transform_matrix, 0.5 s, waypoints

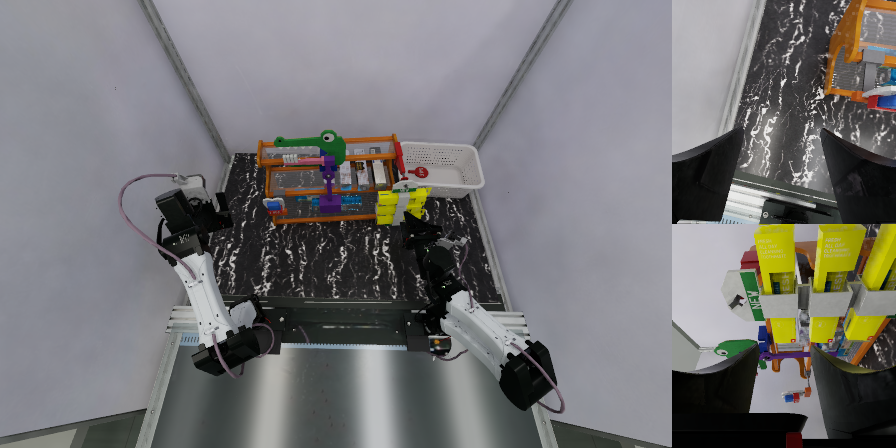R 283 -189 238, 100 8 -2, -2 1 -100, 56. L 247 401 297, 80 18 -57, 23 -97 0, 84. Camera -152 17 975, 49 2 -87, 3 -100 -1
right matrix: 0.082 -0.019 0.996 0.283 -0.997 0.005 0.083 -0.189 -0.007 -1.000 -0.018 0.238; gripper: 0.056
left matrix: 0.555 0.226 0.801 0.247 0.131 -0.974 0.184 0.401 0.822 0.003 -0.570 0.297; gripper: 0.084

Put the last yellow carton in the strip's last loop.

right matrix: 0.084 -0.094 0.992 0.281 -0.996 -0.051 0.079 -0.190 0.043 -0.994 -0.098 0.213; gripper: 0.055
left matrix: 0.555 0.226 0.801 0.247 0.131 -0.974 0.184 0.401 0.821 0.003 -0.570 0.296
